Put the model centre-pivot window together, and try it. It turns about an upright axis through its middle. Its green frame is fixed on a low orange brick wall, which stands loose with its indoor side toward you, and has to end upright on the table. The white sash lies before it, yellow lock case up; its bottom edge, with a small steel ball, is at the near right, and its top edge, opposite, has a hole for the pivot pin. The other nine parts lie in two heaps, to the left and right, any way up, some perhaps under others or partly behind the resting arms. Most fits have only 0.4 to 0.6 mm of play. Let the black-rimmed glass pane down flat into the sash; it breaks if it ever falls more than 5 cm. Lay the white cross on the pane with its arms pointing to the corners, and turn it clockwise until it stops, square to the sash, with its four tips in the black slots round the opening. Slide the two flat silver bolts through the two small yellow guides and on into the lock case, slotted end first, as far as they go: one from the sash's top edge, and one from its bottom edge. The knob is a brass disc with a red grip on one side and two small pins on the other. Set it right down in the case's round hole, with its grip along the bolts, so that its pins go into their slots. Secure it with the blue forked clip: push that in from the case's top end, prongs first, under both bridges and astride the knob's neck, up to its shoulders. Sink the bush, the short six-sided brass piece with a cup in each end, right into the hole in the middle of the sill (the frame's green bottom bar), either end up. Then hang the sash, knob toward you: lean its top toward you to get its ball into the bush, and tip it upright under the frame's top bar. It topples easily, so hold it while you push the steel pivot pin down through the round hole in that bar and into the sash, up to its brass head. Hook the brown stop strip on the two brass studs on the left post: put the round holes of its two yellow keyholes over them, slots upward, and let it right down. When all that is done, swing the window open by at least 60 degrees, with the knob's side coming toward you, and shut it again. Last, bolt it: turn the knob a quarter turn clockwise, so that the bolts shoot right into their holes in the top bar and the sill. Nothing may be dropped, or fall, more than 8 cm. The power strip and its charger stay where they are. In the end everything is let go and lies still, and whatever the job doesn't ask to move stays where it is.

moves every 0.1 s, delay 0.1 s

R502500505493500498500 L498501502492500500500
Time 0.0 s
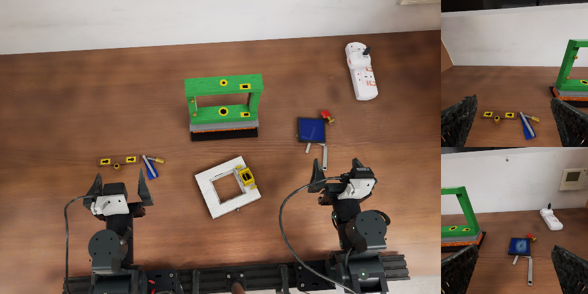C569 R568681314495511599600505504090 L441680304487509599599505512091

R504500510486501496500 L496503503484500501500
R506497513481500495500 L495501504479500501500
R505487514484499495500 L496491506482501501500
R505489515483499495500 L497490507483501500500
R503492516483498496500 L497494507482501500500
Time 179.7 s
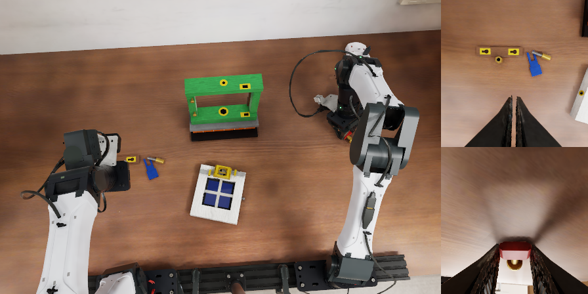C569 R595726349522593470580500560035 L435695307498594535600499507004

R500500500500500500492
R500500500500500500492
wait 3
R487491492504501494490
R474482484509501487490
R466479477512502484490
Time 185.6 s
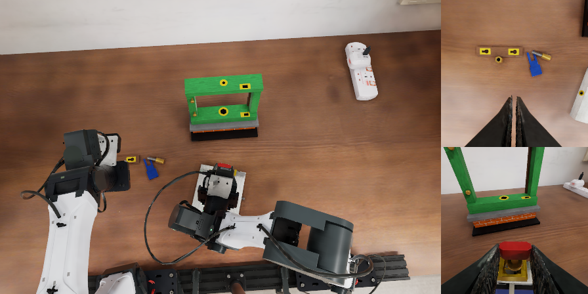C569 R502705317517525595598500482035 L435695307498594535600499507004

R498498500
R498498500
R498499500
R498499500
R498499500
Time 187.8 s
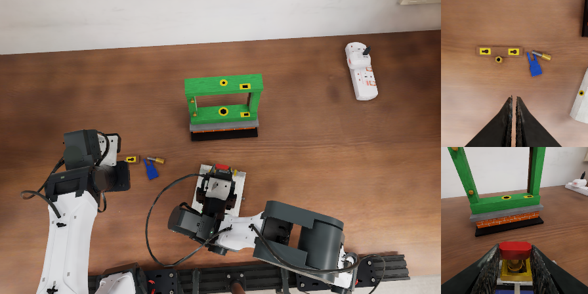C569 R501707317516522596598503483035 L435695307498594535600499507004

R502501500
hold
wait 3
R500502500
R500504500
R500507500
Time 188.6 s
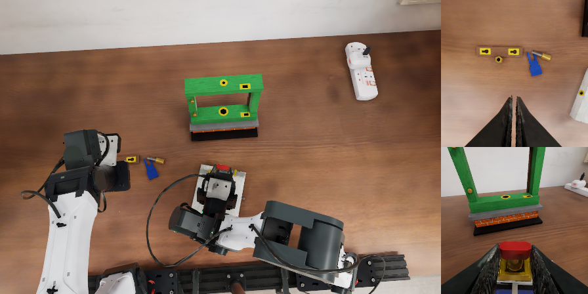C569 R501708317517522596598502483035 L435695307498594535600499507004

R500508501
R499507501
R500507500
R500507500
R500508501
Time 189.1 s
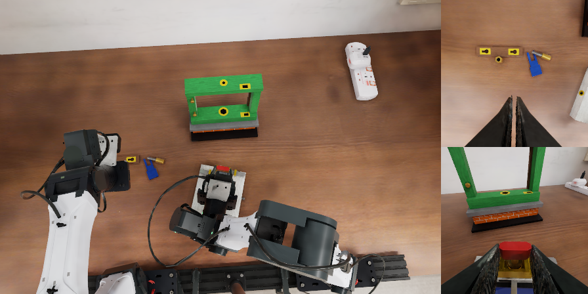C569 R501710317517522596598501483035 L435695307498594535600499507004

R500507500
R500505500
R500502500
R500502500
R500502500
R500502500
R500502500
R500502500
R500502500
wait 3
R500501500500500501514
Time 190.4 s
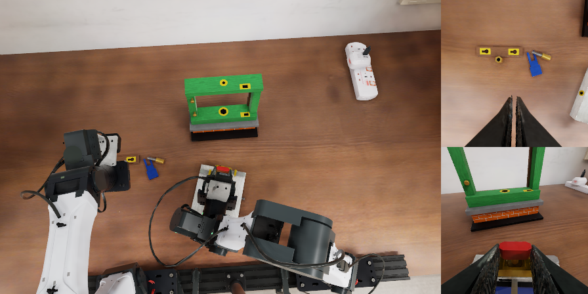C569 R501712317517521596598502482035 L435695307498594535600499507004

R500501500500500501514
R499501500500500500510
R498499501
R498499501
R498498501
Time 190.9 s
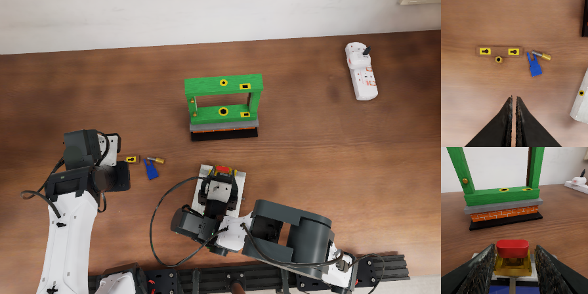C569 R502712317517521596598501482047 L435695307498594535600499507004

R498499501
R498499501
R498499500
R498499500
R498499501
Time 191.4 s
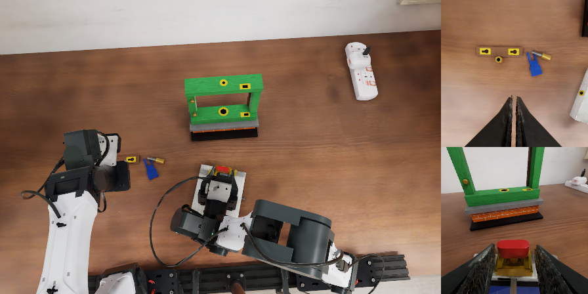C569 R502712317517521596598502482047 L435695307498594535600499507004

hold
hold
R498499500
R498499500
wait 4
R496486497501500503500 L509511504497495500540
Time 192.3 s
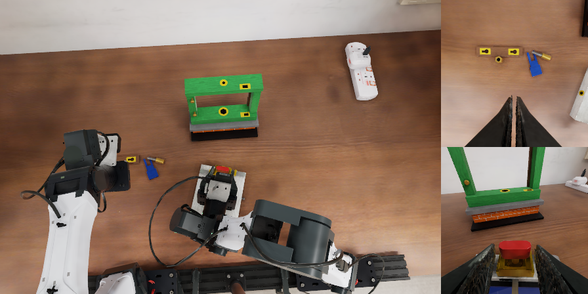C569 R501712317517521596598502482047 L435695307498594535600499507004

R491473495501500506500 L518523508494491499540
R488467494502500509500 L519525508493490499522
R487460491501500514492 L520529505492485498500
R492461488497501514492 L521530506493482499500
R494469489497501515484 L519527504494483499500
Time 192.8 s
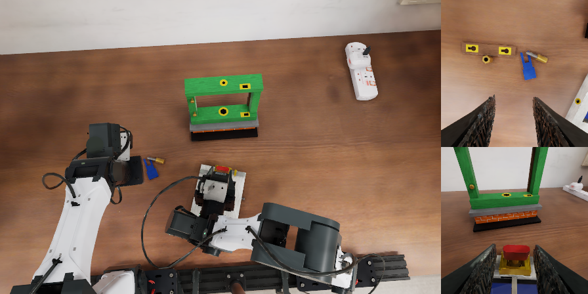C569 R501706315518523595598495482042 L442702311497596529599499514045

R495479494493502521484 L519526508495481498500
R500489498488503521484 L521523515498480498500
R501492499488502517484 L518517514498484499500
R505498499485503516486 L510519506498487500500
R511504498482503514489 L504522503499490501500
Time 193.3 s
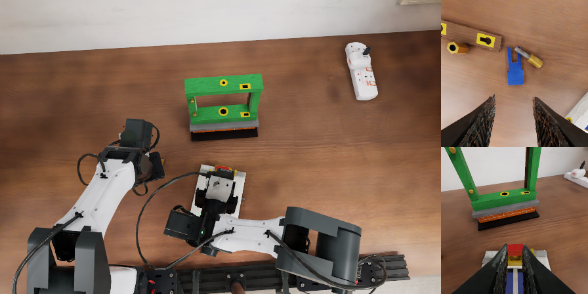C569 R501702312517537591598505480012 L450713313495598519595499532045

R511505498480502515492 L501520502500493501500
R510505496479501516500 L498517497499496501500
R511508495478499515500 L498510496
R510510494478498515500 L499506497
R510511493478497515500 L500505496
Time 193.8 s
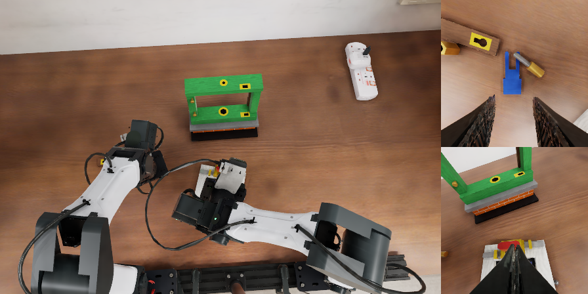C569 R504703313512557581596515475000 L451718316494598521593498537045

R508510492479497516500 L500505497
R507508492480496518500 L499505497
R506507492480495519500 L499504497
R506506491481494520500 L500503498
R505506490482493520500
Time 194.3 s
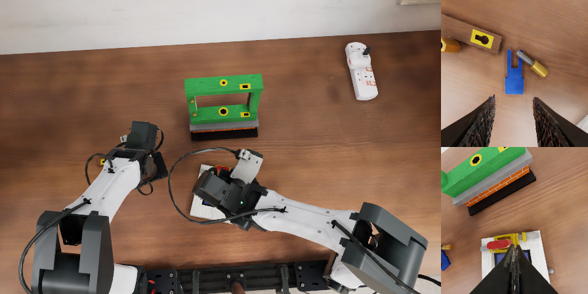C569 R509706313497578563591529469000 L450719315493598520592499539045

R504506489483492520500
R503505488484491521500
R503504488485490522500
R503503487486489523500
R502503487487488524500
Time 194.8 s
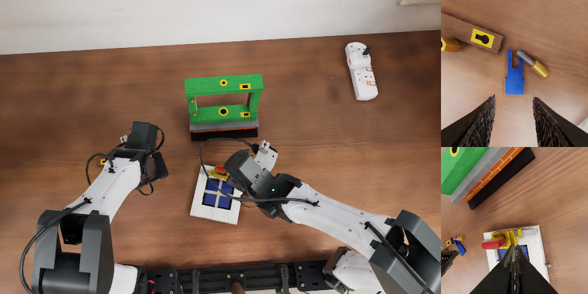C569 R513708313474584547582545465000 L450719315492598520592499539045

R501503486488488524500
R499504485490487523500
R498503484492488521500
R497501484494489517500
R495501485497491512500
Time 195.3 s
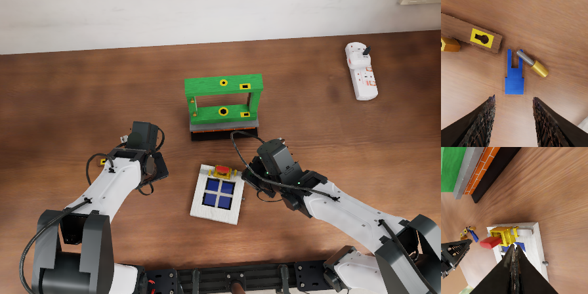C569 R516711314452580536572559463000 L450719315492598520592499539045

R494502488499493508500
R496505490499494505500
R499507491499496503500
R501507491499497502500
R502506491499497502500
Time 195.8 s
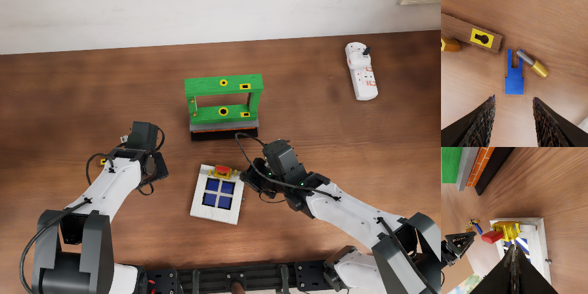C569 R514712312443576531568565466000 L450719315492598520592499539045

R501504492499497502500
R501504493499497502500
R501504493499498501500
R501504493
R501502494
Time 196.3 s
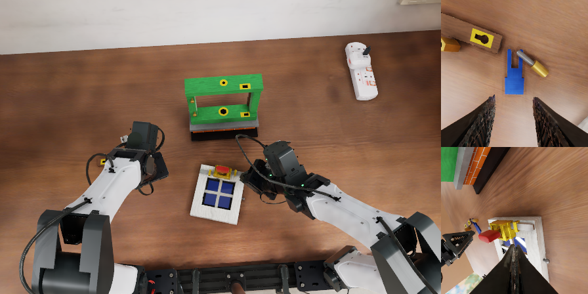C569 R514713311443576531568565466000 L450719315492598520592499539045

R500500497
R499498499
R499498500
hold
hold
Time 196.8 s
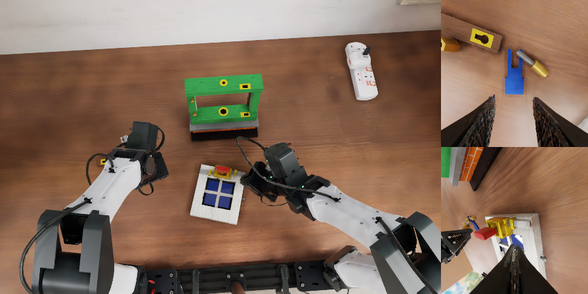C569 R514714310442576529568565467000 L450719315492598520592499539045

hold
hold
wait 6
L499506500
L498510500
L498510499
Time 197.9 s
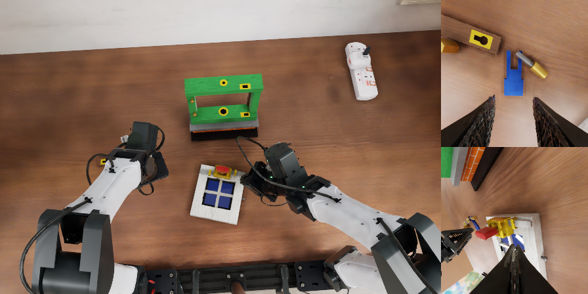C569 R514713310442576529568565467000 L450720315492598521592499539045

L498509499
L498508501
L498509500
L498509499
L498508500
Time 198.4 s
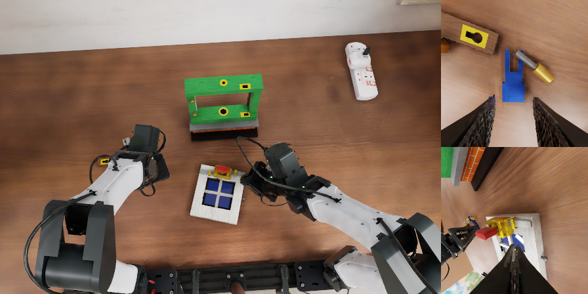C569 R514713310442576529568565467000 L451724315492598520592499539045

L498507500
L498504500
L498502500
L498501500
hold
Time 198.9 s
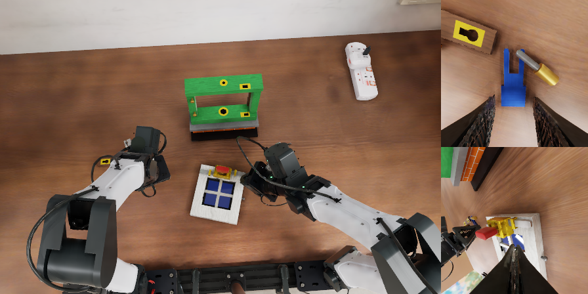C569 R514713310442576529568565467000 L451726315492598520592499539045

hold
hold
hold
hold
hold
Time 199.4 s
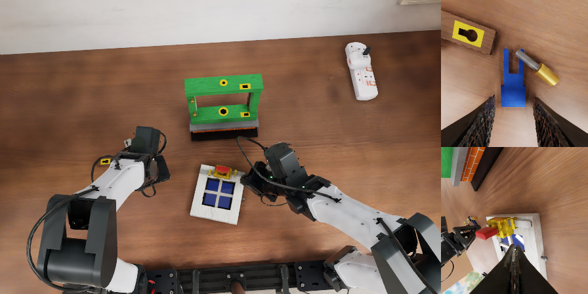C569 R514713310442576529568565467000 L450726315492598520593500538045

L499500500500499500495
L499500500500499500495
L500500500500499500495
L500500500500499500495
L500500500500499500495
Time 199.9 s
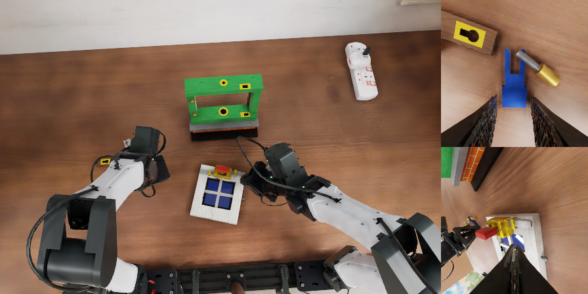C569 R514713310442576529568565467000 L450726315492598520592500538039

L500500500500500500495
L500499501500500500495
L500499501500500500495
L500499501500500500495
L500499501500500500495
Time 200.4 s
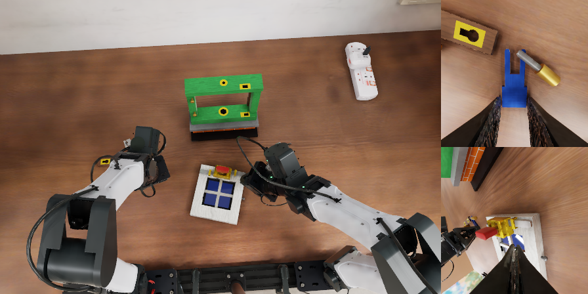C569 R514713310442576529568565467000 L450726315492598520592500538030

L500499501500500500495
L500499501500500500495
L500499501500500500495
L500499501500500500508
hold
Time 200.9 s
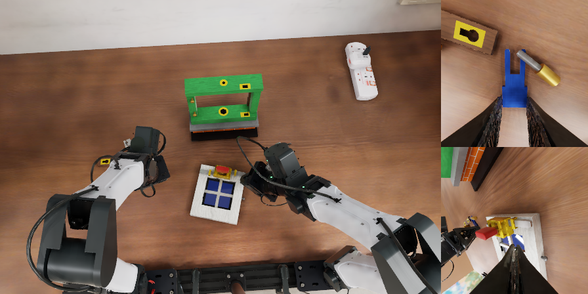C569 R514713310442576529568565467000 L450726315492598520592500538029

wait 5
L500499502
hold
R499508498 L498496499502500500500
R497515497500499500500 L496492497503500499500
R499523495 L494492492503500499500
R501529492496499497500 L494492486503501499500
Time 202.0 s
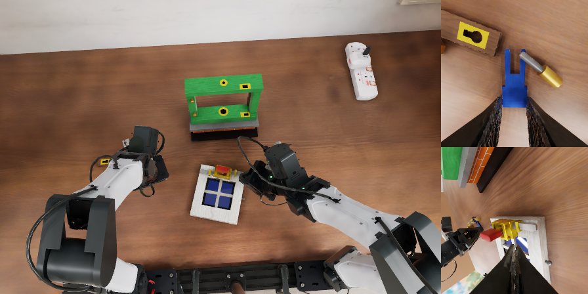C569 R513713311440573532566568469000 L449726315492598520592499539029

R502526492496499497500 L495480487503502499500
R501522493496499497500 L496467491503503499500
R501517494497499497500 L498468498504503499500
R501517494497499498500 L506472507505511499500
R501519494497499498500 L512477510503519500500
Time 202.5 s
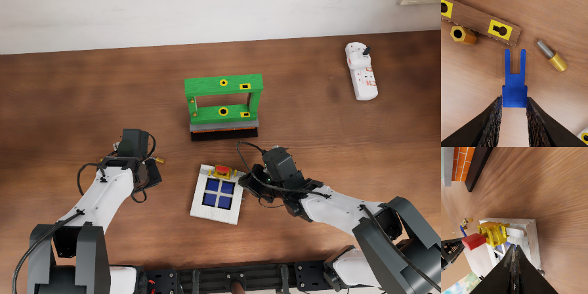C569 R513719311440574531567567469000 L446719310492598520592500539029

R502517494497499497500 L515487506499525501500
R502514493496499497500 L516494505498528501500
R501510494497499498500 L517498504497530501500
R501511494497499498500 L517501501496530501500
R502511494497499498500 L517499502497531501500
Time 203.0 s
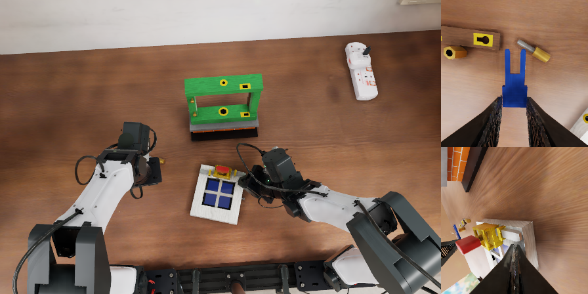C569 R513721311440574531567567469000 L449716311495598517599503514029

R502511494497500497500 L517498503498531501500
R502510493497500497500 L518496505498531500500
R502510494497500497500 L518495505498531500500
R503510494497500497500 L519495507499531499500
R503510494497500497500 L519495507500531499500
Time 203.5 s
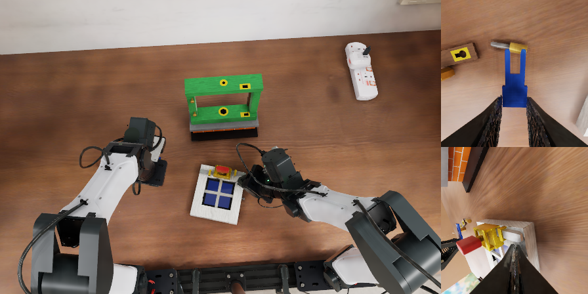C569 R513721311440574531567568469000 L452716312498599512598505483029

R503510494497499497500 L519495506500531498500
R503510494497499497500 L519495505499531498500
R503510494497500497500 L520494506499531498500
R503510494497500497500 L520494507500531498500
R503510494497500497500 L520494506500531498500
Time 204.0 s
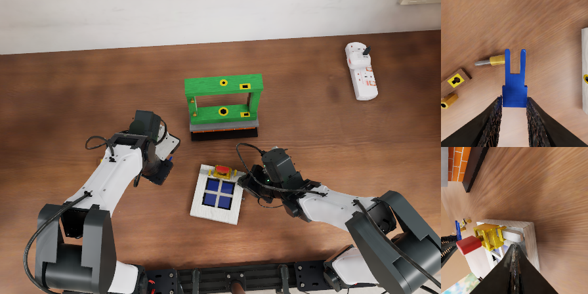C569 R513721311440574531567568469000 L456714314502600509585503448029

R503510494497499497500 L520495505500531497500
R503510494497499497500 L521495506500532497500
R503510494497500497500 L521495506500532497500
R502510494497500497500 L521495505501531497500
R503510494497500497500 L521495505501531496500
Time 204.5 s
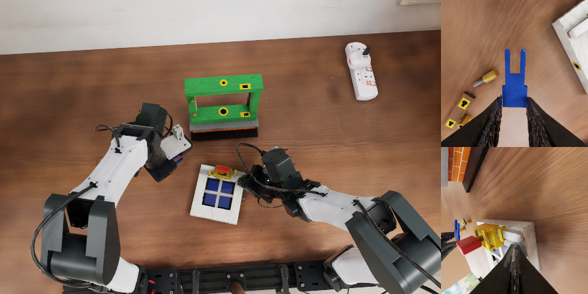C569 R513721311440574531567568469000 L460713316505600506565502424029

R503510494497499497500 L521495504501531496500
R503510494497499497500 L521495505501531496500
R503510494497499497500 L521495504501531496500
R503510494497500497500 L521495504501531495500
R503510494497499497500 L521495504501532495500
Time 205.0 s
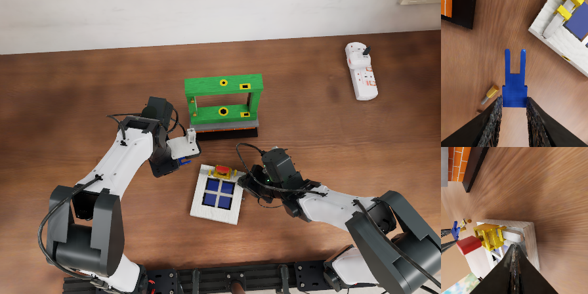C569 R513721311440574531567568469000 L464712319508600503533500406029

R503510494497499497500 L522494504501532495500
R503510494497499497500 L523495504501532494500
R503510494497499497500 L523495504501531494500
R503510494497499497500 L524499502501526494500
R503510494497499497500 L524502501501521495500
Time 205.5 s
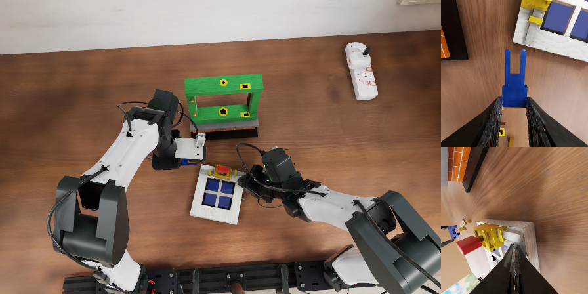C569 R513721311440574531567568469000 L468711321511599499502499400029

R503510494497500497500 L524504499501516495500
R503510494497500497500 L522503500501513495500
R503510494497499497500 L518501499501510496500
R503510494497499497500 L517501500502507496500
R503510494497499497500 L517502500502505496500
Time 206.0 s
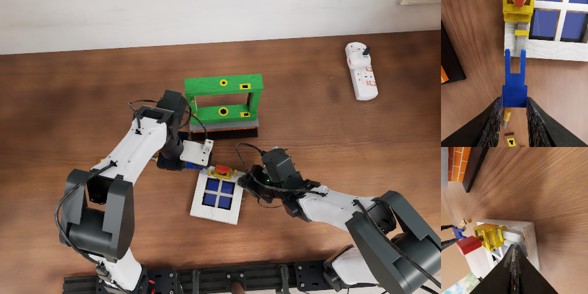C569 R513721311440574531567568469000 L473713321512599496484498401029

R503510494497499497500 L517504499501503496500
R503510494497499497500 L516506496500503496500
R503510494497499497500 L514505495499502497500
R503510494497500497500 L512504493498502497500
R503510494497499497500 L511504493498502497500
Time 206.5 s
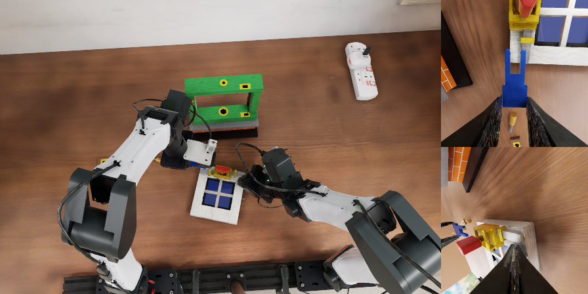C569 R513721311440574531567568469000 L475713322513599499481502402029

R503510494497499497500 L510503494498502497500
R503510494497500497500 L510503494499501497500
R503510494497499497500 L510503494499501497500
R503510494497499497500 L508502494499501497500
R503510494497500497500 L504503494
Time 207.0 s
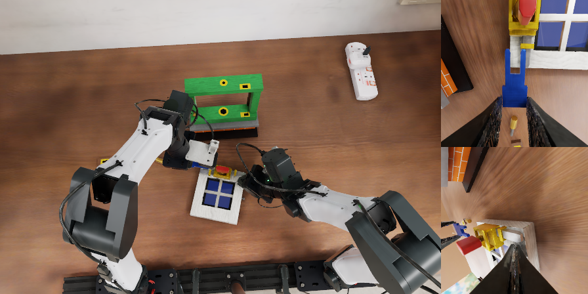C569 R513721311440574531567568469000 L477713322514599499480502402029

R503510494497499497500 L502502495
R503510494497499497500 L501500498
R503510494497499497500
R503510494497499497500
R503510494497499497500
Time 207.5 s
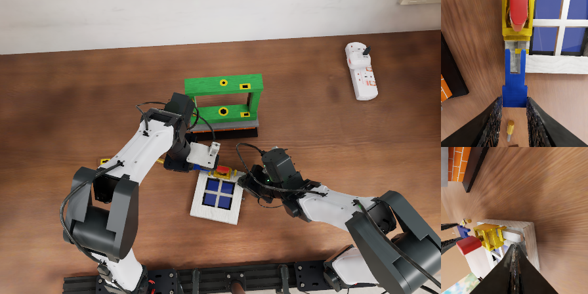C569 R513721311440574531567568469000 L478714320516599497480500402029

R502510494497499497500 L502500500
R503510494497500497500 L505502499
R503510494497500497500 L505501499
R503510494497499497500 L505502498
R503510494497499497500 L504503498499500500500
R503510494497500497500 L504504498
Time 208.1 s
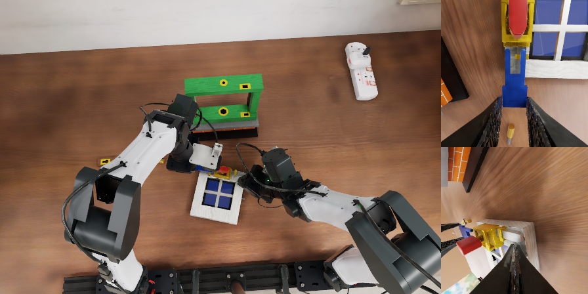C569 R513721311440574531567568469000 L479715320516599497480501402029

R503510494497499497500 L503505499
R503510494497499497500 L502505499
R503510494497499497500 L501506499
R503510494497499497500 L500505498
R503510494497499497500 L500505499
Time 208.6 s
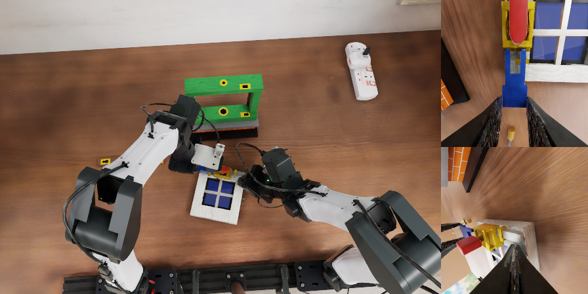C569 R513721311440574531567568469000 L481715320516599498480501402029

R503510494497500497500 L499505498
R503510494497499497500 L499505498
R503510494497500497500 L499504499
R503510494497499497500 L500503500
R503510494497499497500
R503510494497500497500
R503510494497500497500
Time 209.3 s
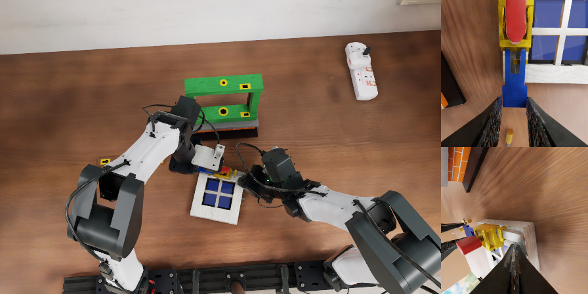C569 R513721311440574531567568469000 L480717319516599496480500402029

R503510494497499497500
R503510494497499497500
R503510494497499497500 L502500500
R503510494497499497500 L503500500
R503510494497500497500 L505500500
R503510494497499497500 L505501499
R503510494497499497500 L506501499500499499500
R503510494497500497500 L507501499
R503510494497499497500 L508501498499500498500
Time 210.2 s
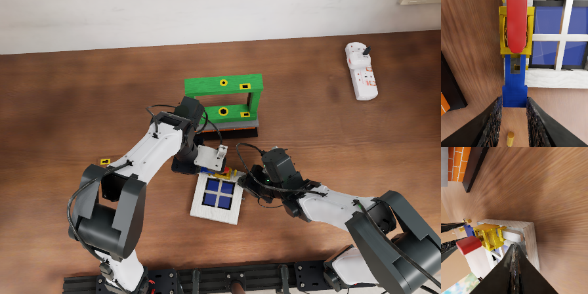C569 R513721311440574531567568469000 L482717319516599497479500402029

R503510494497499497500 L509501498
R503510494497500497500 L511501498
R503510494497500497500 L513501497
R503510494497499497500 L515501497500500497500
R503510494497499497500 L515500497
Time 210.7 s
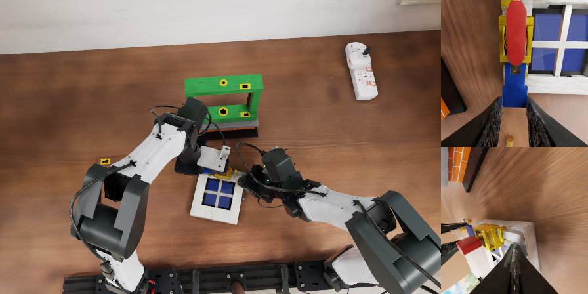C569 R513721311440574531567568469000 L485717319517599497479500402029

R503510494497499497500 L512499497
R503510494497500497500 L512500497
R503510494497499497500 L512499497
R503510494497499497500 L512499497
R503510494497500497500 L512499498
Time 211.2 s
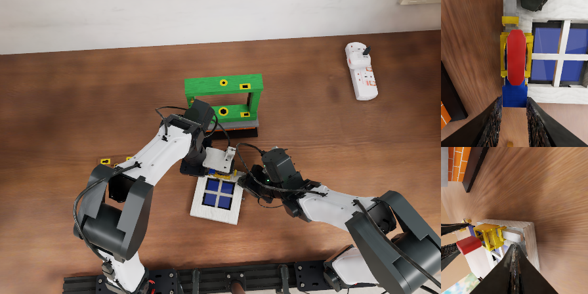C569 R513721311440574531567568469000 L488717318517598497480501402029

R503510494497500497500 L514499497500501497500
R503510494497500497500 L511499498
R503510494497499497500 L508499499
R503510494497499497500 L506499499
R503510494497499497500 L506499499
